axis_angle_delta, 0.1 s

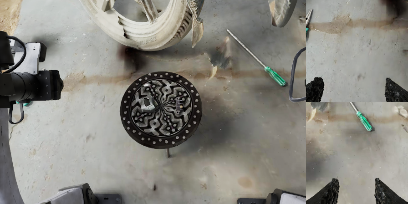R 279 -322 295, 45 0 -89, 2 -100 1, 40. L 274 326 304, 48 1 -88, 2 -100 0, 67. Camera -2 6 854, 38 9 -92, 3 -100 -8

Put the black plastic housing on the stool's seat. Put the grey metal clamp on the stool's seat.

right position: -0.2 0.0 0.0; rotation: -0.60 -0.60 -0.53 0.3; gripper: 4.1
left gripper: 6.7
